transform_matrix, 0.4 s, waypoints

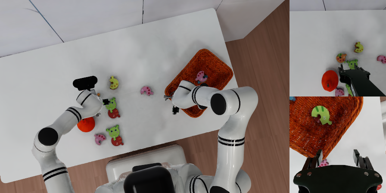R 308 -187 138, 1 0 -100, -95 31 -1, 62. L 388 139 67, 8 0 -100, -4 -100 0, 58. Camera 198 -24 1417, 13 -3 -99, -22 -97 0
right matrix: -0.313 -0.950 0.005 0.308 -0.950 0.313 -0.001 -0.187 -0.001 -0.005 -1.000 0.138; gripper: 0.062
left matrix: 0.996 -0.041 0.083 0.388 -0.041 -0.999 -0.001 0.139 0.083 -0.002 -0.997 0.067; gripper: 0.058

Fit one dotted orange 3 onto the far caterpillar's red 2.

right matrix: -0.313 -0.950 0.006 0.308 -0.950 0.313 0.000 -0.187 -0.002 -0.006 -1.000 0.138; gripper: 0.063
left matrix: 0.991 -0.065 0.119 0.419 -0.066 -0.998 -0.003 0.171 0.119 -0.005 -0.993 0.063; gripper: 0.063
